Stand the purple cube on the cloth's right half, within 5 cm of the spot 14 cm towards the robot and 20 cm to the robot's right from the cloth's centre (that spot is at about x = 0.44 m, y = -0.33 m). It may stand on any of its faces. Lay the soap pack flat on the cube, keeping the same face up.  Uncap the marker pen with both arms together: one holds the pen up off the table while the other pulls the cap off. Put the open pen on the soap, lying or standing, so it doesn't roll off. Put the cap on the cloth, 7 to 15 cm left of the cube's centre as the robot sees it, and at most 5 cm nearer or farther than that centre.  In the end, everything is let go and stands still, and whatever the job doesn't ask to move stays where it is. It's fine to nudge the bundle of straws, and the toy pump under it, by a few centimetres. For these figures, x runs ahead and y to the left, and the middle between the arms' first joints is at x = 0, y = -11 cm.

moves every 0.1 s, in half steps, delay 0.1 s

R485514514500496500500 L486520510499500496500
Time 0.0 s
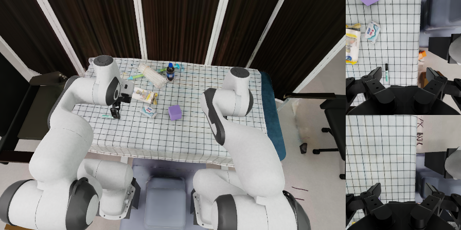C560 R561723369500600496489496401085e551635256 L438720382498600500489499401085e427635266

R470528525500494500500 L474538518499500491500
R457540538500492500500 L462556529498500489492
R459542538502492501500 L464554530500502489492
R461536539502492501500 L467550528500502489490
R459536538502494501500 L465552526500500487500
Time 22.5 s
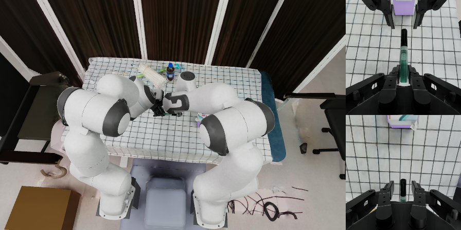C560 R513765405492600501495500400036e548632316 L490771406545589497495500400015e443633329

R487502500
R494502500
hold
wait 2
R496512501
R490520503
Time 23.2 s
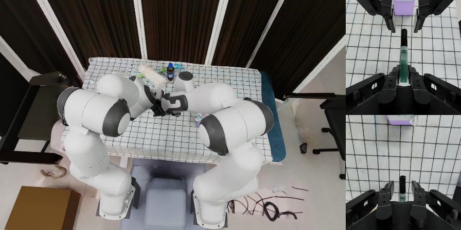C560 R511766405492600500495500400036e547632317 L490771406545589497495500400015e443633329

R488522504
R490516503
R495510502
R496512501
R496514501
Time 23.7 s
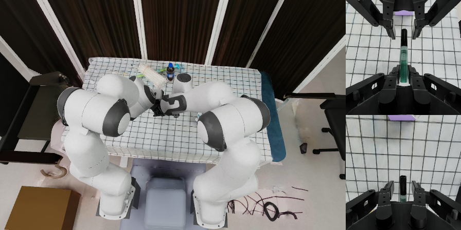C560 R509770405492600500495500400036e546634320 L490771406545589497495500400015e443633329

R496514501
R497508501501500503464
R497504501501500503464
R498502499499500502468
R499502497500500500477
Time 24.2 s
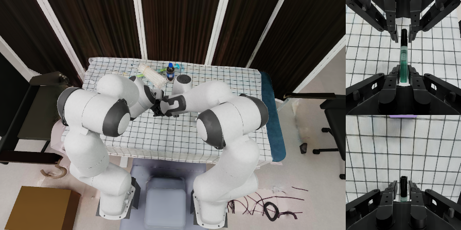C560 R509772405492600500494500400019e546635322 L490771406545589497495500400015e443633329

R498502499500500500485
R498500499500500500485
R498500499500500500485
R508500501
R517500500
R528500499
R537502498
R549502499 L491502501
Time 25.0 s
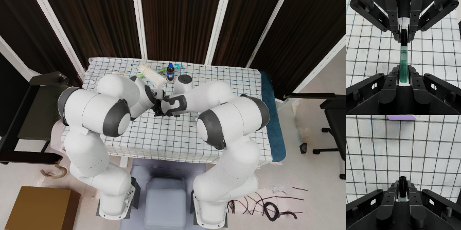C560 R511772405491600500494499400015e547634322 L491771406546589497495500400015e443633329

R560504498 L485504501
R552506497 L494502500
R540510495
R529530496
R518546498
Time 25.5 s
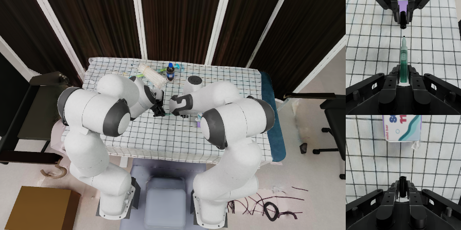C560 R523774404492600500494499400015e549634322 L490772406546589497494499400015e443633329

R500558500
R497550501
R499532504
R499524502
R499522502
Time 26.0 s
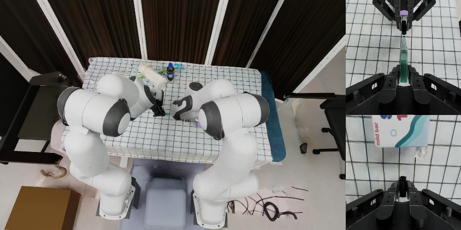C560 R525785404492600500494499400015e549638330 L490772406545589497495500400015e443633329

R499522502
R501518503
R499514502
R500508500
R499510502
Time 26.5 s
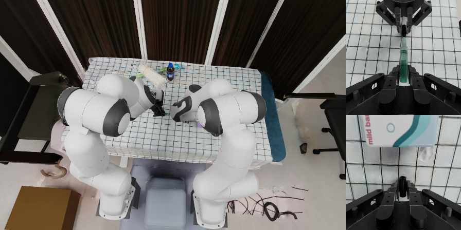C560 R524790404492600500494499400015e549640334 L490772406545589497495500400015e443633329

R499512502
R499514502
R500508500502500501520
R502500501502500501520
R502500501500500500520
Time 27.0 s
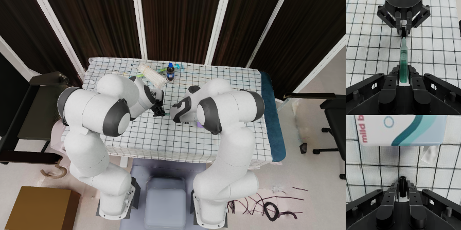C560 R524792404491600500494500400019e548642335 L490772406545589497495500400015e443633329

R501500498500500500512
hold
hold
hold
R500470500
R500442500
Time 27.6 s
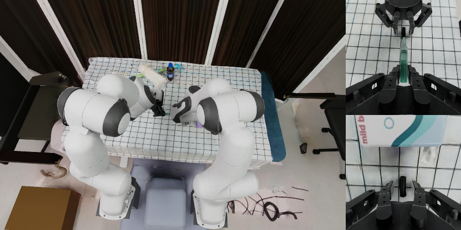C560 R524792404492600501494500400036e548641334 L490772406545589497495500400015e443633329

R499420496
R500424494
R499442496
R505432498 L508478501
R510414497 L519456500
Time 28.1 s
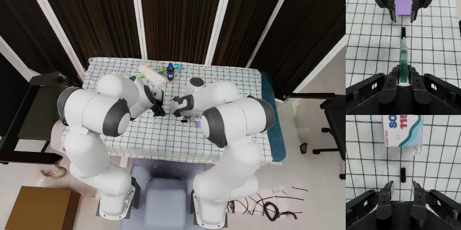C560 R525774404492600501494500400036e550634321 L490771406545589497495500400015e443633328

R528418493 L541456498
R541440491 L557476495
R557476490500500500509 L567498496
R561488490500500500509 L568500501
R562490486499498502511 L563498501
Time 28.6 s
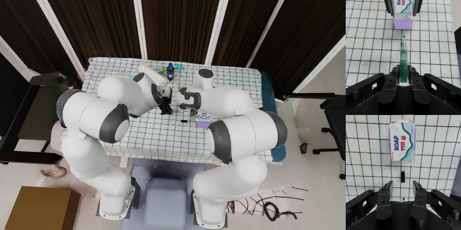C560 R534759403492600501494501400042e552629307 L503764405545589497495500400015e444632325

R562490488499498502505 L564500499
R564492489500500500509 L566500500
R562494488500500500505 L568500501
R564492489500500500510 L565498502
R564490489500500500505 L565498502
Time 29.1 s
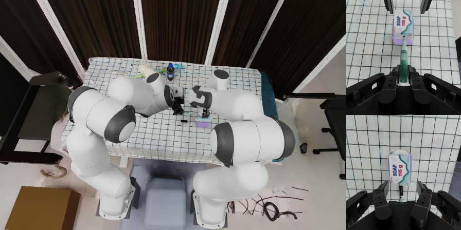C560 R551757401491600501494501400056e555628303 L519763404545589497495500400015e449634327

R564492489500498500509 L566500500
R562494488498498499505 L566500500
R564494489498500499509 L566500500
R565490489500500500505 L566500500
R564490489500500500510 L566504500
